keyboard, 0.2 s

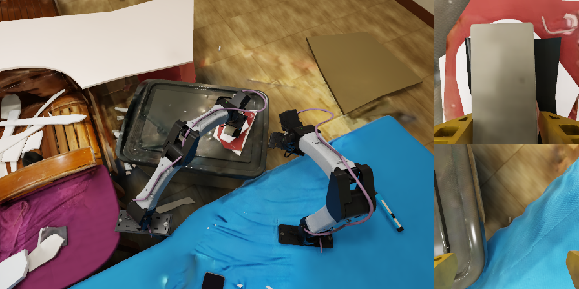R 291 891 457, 10 94 33, 96 -1 -27, 87. L 89 967 628, 16 90 40, 93 0 -37, 46. Camera 1029, 1 89 46, 100 -1 0

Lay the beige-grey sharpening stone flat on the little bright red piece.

L> x45
